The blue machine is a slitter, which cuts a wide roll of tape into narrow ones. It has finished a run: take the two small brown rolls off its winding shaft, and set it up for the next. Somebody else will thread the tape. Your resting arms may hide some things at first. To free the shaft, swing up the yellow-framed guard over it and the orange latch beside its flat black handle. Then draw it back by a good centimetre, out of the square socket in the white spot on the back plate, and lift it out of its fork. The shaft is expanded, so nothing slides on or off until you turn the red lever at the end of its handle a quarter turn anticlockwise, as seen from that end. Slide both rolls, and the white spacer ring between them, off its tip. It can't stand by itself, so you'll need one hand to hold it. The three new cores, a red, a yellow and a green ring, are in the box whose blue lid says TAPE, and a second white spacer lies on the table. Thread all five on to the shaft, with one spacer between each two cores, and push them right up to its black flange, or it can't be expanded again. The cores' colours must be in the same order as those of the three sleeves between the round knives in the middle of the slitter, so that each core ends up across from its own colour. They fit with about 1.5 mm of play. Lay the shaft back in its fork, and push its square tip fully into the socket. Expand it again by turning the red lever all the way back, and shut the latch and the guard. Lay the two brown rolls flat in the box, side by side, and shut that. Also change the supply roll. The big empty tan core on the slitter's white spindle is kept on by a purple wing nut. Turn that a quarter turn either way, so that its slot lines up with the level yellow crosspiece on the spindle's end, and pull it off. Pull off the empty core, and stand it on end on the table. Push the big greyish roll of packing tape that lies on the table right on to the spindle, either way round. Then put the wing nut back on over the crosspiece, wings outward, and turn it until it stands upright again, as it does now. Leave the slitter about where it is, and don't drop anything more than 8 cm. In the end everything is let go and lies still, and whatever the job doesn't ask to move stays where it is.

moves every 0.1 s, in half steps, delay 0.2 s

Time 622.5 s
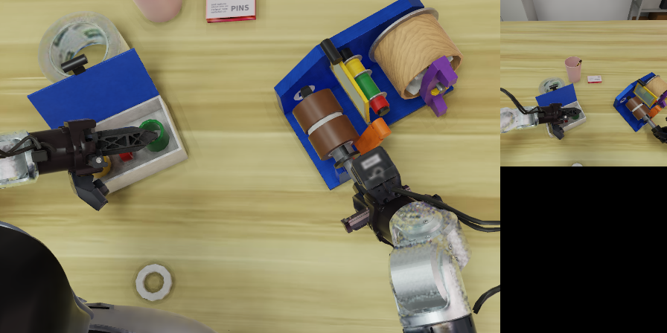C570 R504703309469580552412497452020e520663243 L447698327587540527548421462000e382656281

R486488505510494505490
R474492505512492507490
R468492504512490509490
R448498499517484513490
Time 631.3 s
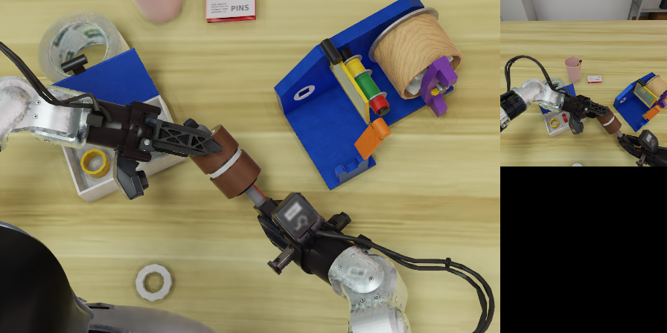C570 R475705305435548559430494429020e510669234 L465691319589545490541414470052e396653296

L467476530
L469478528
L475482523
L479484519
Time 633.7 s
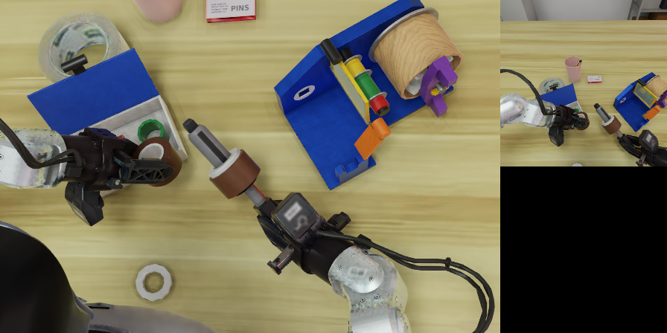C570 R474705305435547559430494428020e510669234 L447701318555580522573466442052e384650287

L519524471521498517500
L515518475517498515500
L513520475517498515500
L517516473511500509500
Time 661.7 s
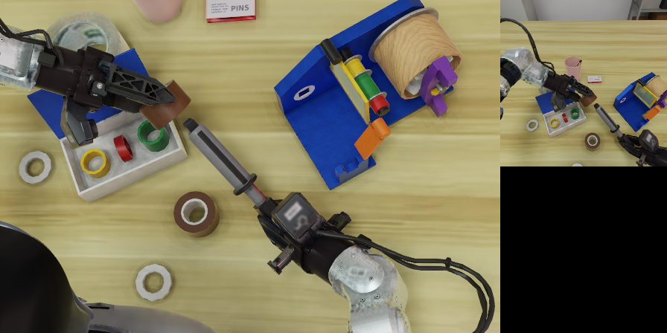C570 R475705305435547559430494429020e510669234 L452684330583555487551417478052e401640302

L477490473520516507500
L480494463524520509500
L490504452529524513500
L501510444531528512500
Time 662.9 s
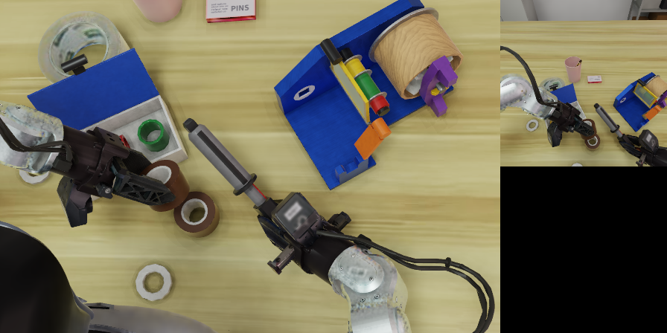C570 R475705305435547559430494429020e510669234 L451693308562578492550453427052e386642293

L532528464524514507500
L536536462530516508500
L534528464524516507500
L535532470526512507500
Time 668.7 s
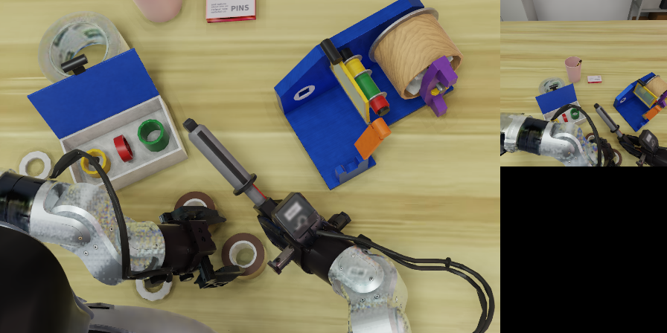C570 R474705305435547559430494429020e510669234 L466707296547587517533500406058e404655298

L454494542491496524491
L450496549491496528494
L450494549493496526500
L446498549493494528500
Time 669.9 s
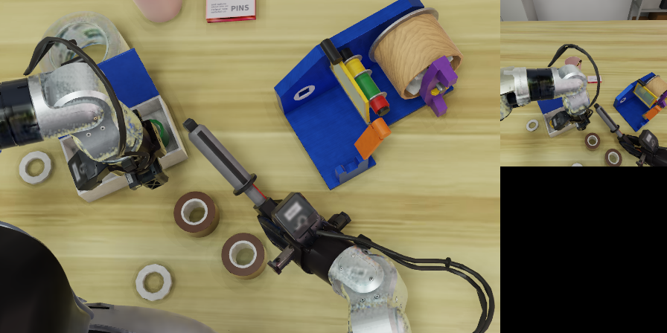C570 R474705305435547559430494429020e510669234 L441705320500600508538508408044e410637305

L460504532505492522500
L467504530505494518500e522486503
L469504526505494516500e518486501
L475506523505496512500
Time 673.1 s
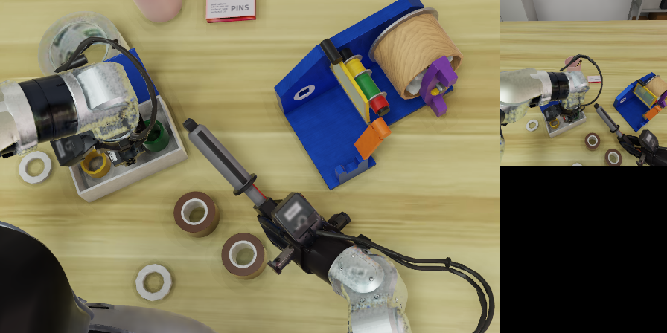C570 R474705305435547559430494429020e510669234 L427713330476596512539521410044e417639305

L498510496
L500504496
hold
hold
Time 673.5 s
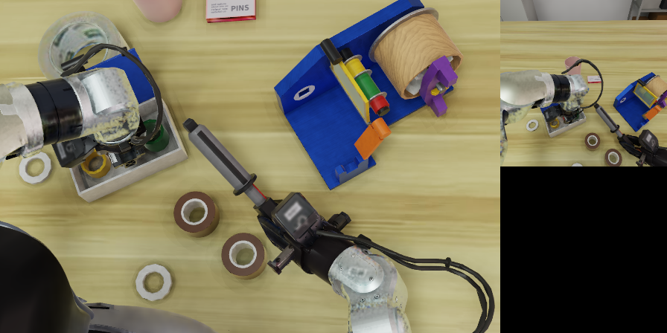C570 R474705305435547559430494429020e510669234 L426715330476596513538521410044e418639305

hold
hold
L502500500500500500495
L502500500500500500495
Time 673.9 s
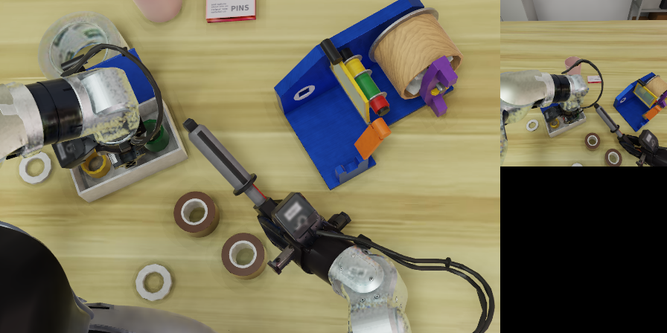C570 R474705305435547559430494429020e510669234 L427715330476596512538521410044e418639305

L500500500500500500494
L500500500500500500494
L500500500500500500494
L500500500500500500494
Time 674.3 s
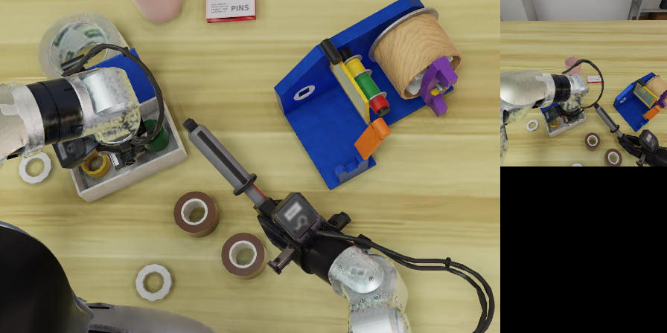C570 R474705305435547559430494429020e510669234 L427715330476596512538521410037e419639305

L500500500500500500495
L500500500500500500495
L500500500500500500507
hold
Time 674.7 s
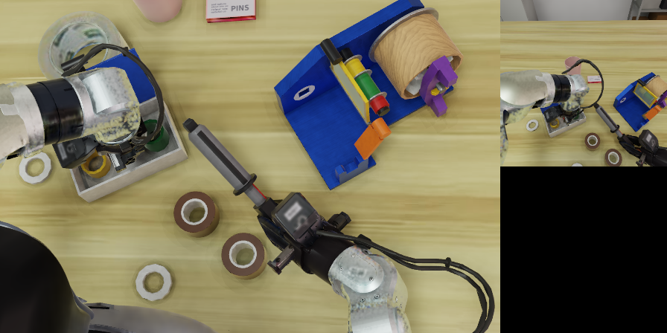C570 R474705305435547559430494429020e510669234 L427715330476596512538521410035e419639305

hold
hold
L504490496
L508478492
L509472489
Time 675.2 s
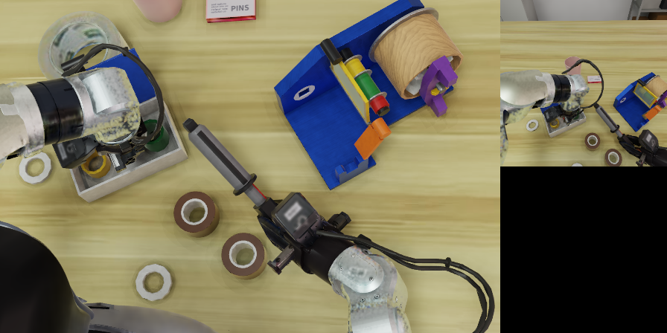C570 R474705305435547559430494429020e510669234 L427715330476596512538521410035e419639305

L511470489
L510472493498498496500
L508476496498496492500
L504478498497492486500
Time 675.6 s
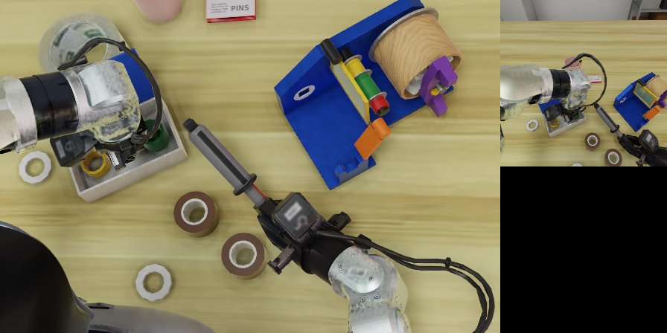C570 R474705305435547559430494429020e510669234 L428710329476596512538521410035e418636305

L506478498497490480500
L510476499496488470500
L516476501496488464500
L520474501498486460500
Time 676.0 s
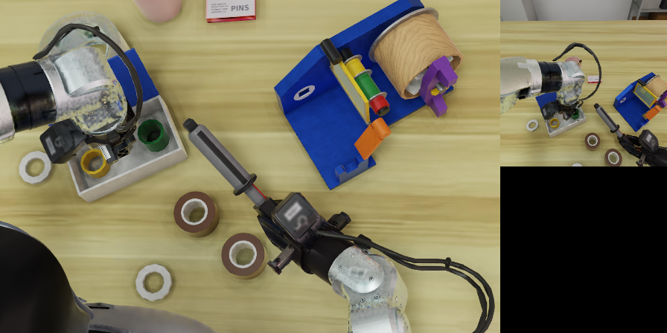C570 R474705305435547559430494429020e510669234 L428706329483598510545517412035e413632305

L526474503500486458500
L528474503500484456500
L530478500500484454500
L530480500500484454500
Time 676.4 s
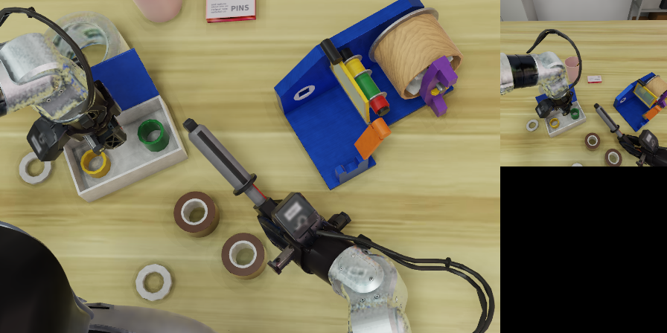C570 R474705305435547559430494429020e510669234 L430701330506599509557504418035e403629303

L534480502500484452500
L534480502502484452500
L532480504502484452500
L534478504502484452500
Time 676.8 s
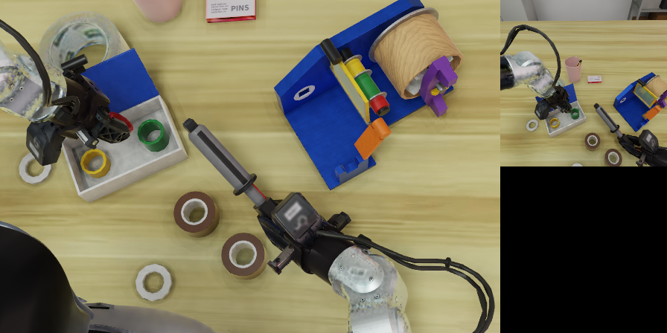C570 R474705305435547559430494429020e510669234 L433699330527596511564490424035e395630300

L534476506502484452500
L532476504502482452500
L532474506504482452500
L532472506504482452500
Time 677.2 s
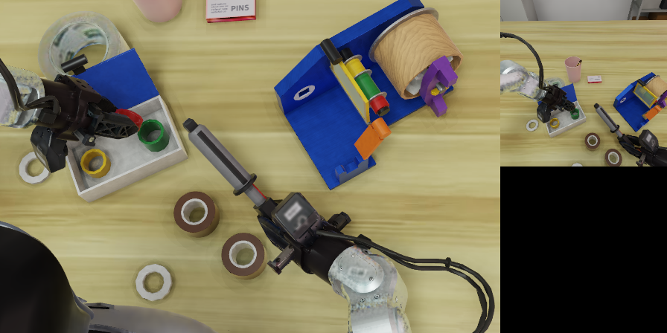C570 R474705305435547559430494429020e510669234 L437697331550585515568472432035e389632296

L532470508504482452500
L530470508504482454500
L528470507504482454500
L526470507504482452500
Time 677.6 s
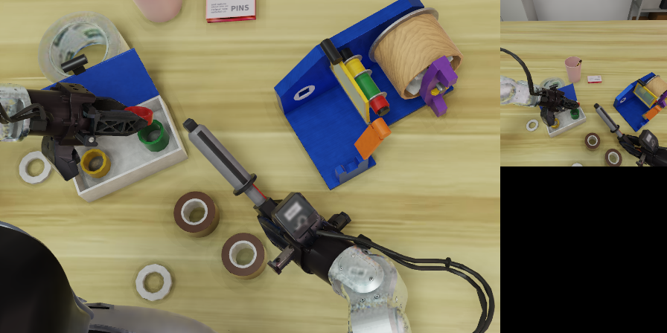C570 R474705305435547559430494429020e510669234 L442694331568570522565455439035e384636292

L524470507504482452500
L524468509506480452500
L524468507506480454500
L524468505506480452500
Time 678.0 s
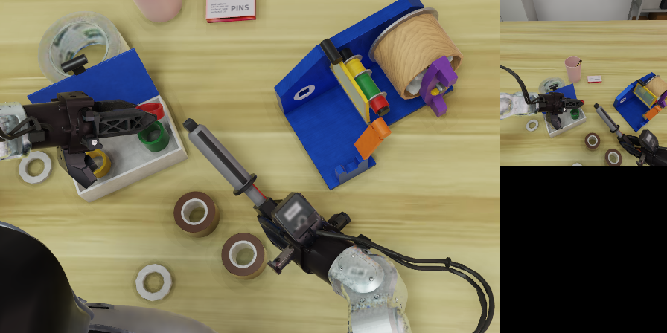C570 R474705305435547559430494429020e510669234 L446691332581550530558439446035e382641289

L526468503504480452500
L524470503504480456500
L520472503504482460500
L516476501504486468500
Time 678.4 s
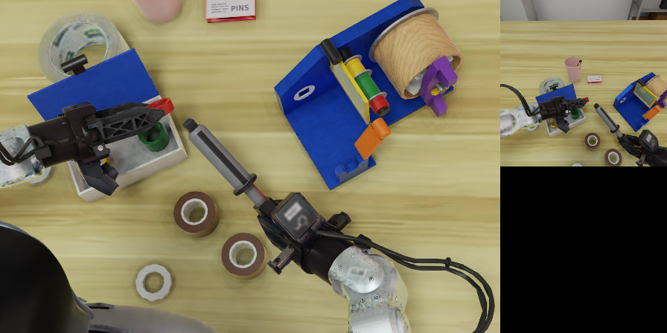C570 R474705305435547559430494429020e510669234 L450688332587528540546425452035e381647286

L514480499503488472500
L514482497503488474500
L514484495501488472500e507538480
L510484495501488476500e507534480
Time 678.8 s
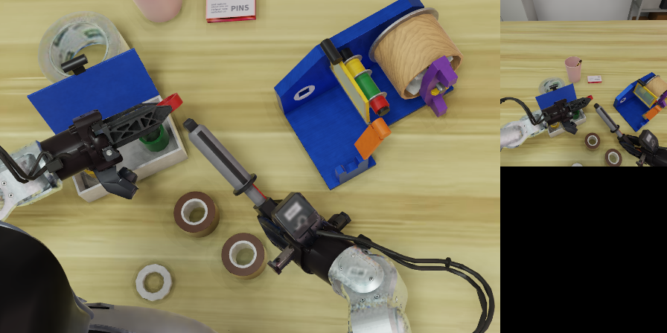C570 R474705305435547559430494429020e510669234 L454685332587511548536419454035e382653284

L504484500503492486500
L502486502506498494500
L502492498
L502494496
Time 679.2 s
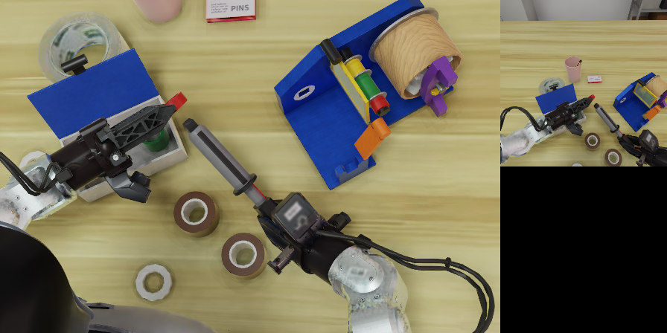C570 R474705305435547559430494429020e510669234 L455684332585502553529415457035e384658281

L502494496
L502494496
L502496496
hold
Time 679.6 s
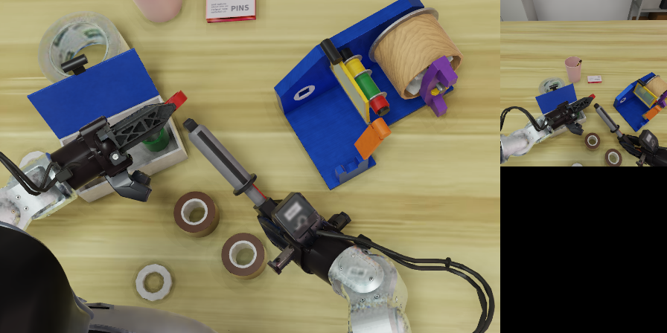C570 R474705305435547559430494429020e510669234 L455683332585501553528415456035e384658281

hold
hold
hold
L506506494
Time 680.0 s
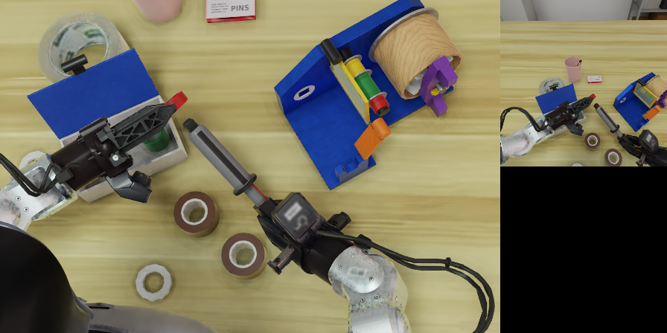C570 R474705305435547559430494429020e510669234 L455683331585500553528415456035e384658281

L513512485498498500500
L517518481
L519520479
L521520477
L521520477498500502500
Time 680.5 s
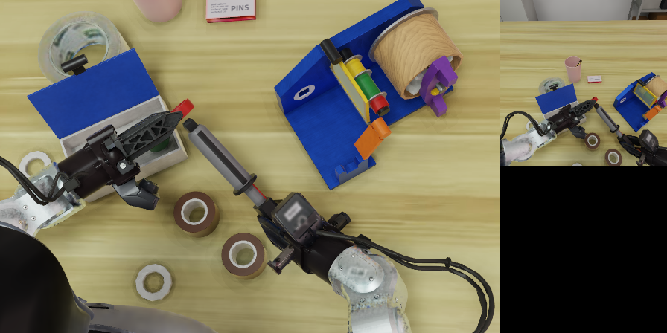C570 R474705305435547559430494429020e510669234 L457685329585500553528414456035e385660280

L523524473
L528526468
L532530464
L530532464
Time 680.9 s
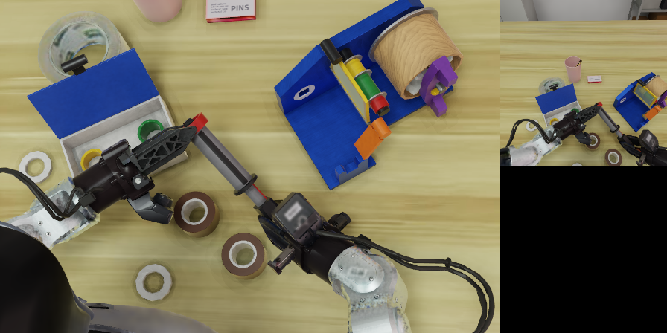C570 R475705305435548559430494429020e510669234 L461687325584500554528414457035e387663279

L519522477
L517522479
L517522477
L519524475
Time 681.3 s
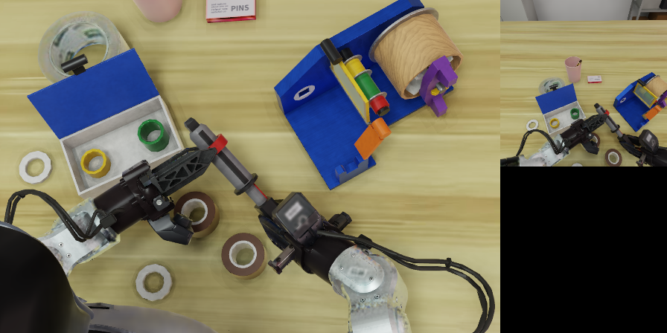C570 R475705306436548560430494429020e510669234 L466691321584500554528414457035e390667277

L513518481
L511516483
L511518483
L513518481
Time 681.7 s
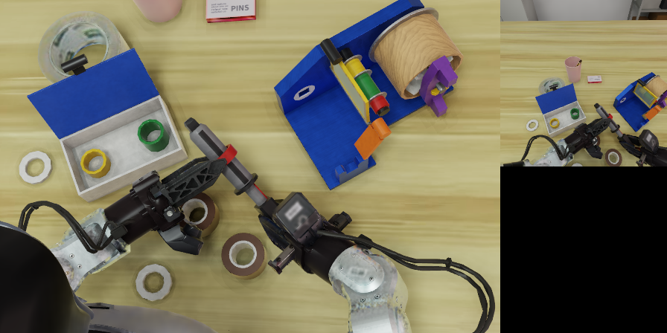C570 R475705306435548560430494429020e510669234 L468693318584500554528414456035e392669276

L513518483
L513518481
L513518483
L509514486
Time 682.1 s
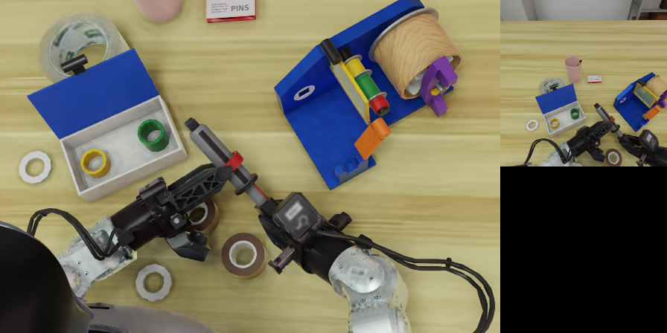C570 R475705306435548560430494429020e510669234 L470694316584500554528414456035e393671276

L505512490
L503510490
L504510492
L504510492
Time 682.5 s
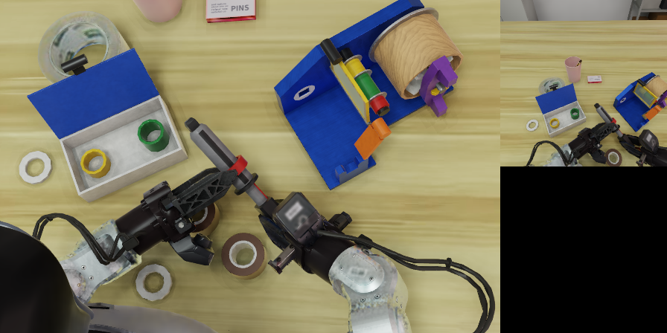C570 R475705306436548560430494429020e510669234 L470695316584500554528415456035e394671275

L504510492
L504508492
L502506496
L500504498
hold
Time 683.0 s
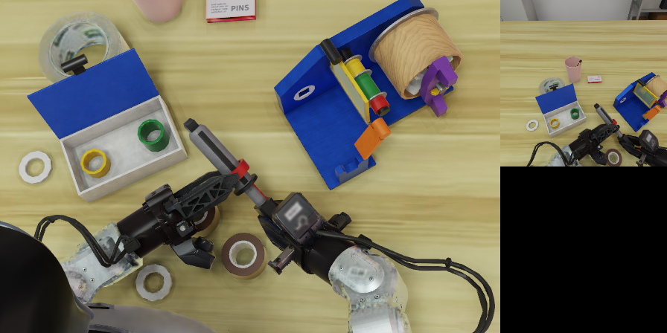C570 R475705305435548559430494429020e510669234 L471696314585500553528414456035e394672275

hold
L500502500500500500514
L500502500500500500511
R504500502 L500500500500500500506
R506502502 L502496498
